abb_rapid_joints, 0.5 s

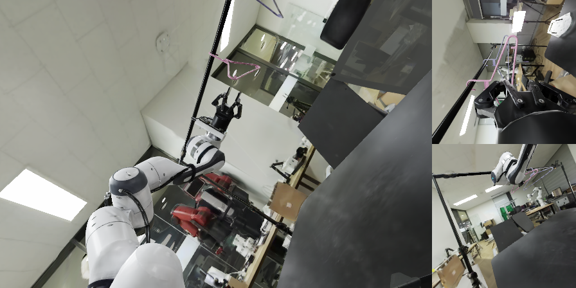R joints 43 41 -39 -70 -67 100 13, 764 -22 565, 26 -96 -1, 1 1 -100, 41. Camera -57 -547 340, 69 70 19, 47 -24 -85
MoveAbsJ [43.2,41.1,-38.9,-70.0,-66.6,99.8,13.0], vmax, fine, tool0;
g_MoveTo 40.6;

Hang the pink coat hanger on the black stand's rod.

MoveAbsJ [47.1,36.8,-39.7,-75.7,-68.2,97.6,13.7], vmax, fine, tool0;
g_MoveTo 39.8;
